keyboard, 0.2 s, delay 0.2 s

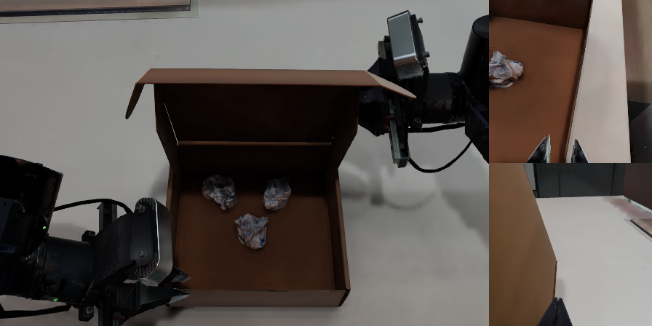R 91 465 376, -100 5 4, 4 2 100, 0. L -72 534 179, 81 59 8, 15 -7 -99, 13. Camera 600, 0 85 53, 100 0 0

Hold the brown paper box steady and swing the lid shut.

L> a5 f2 w16 i1 q2 l5
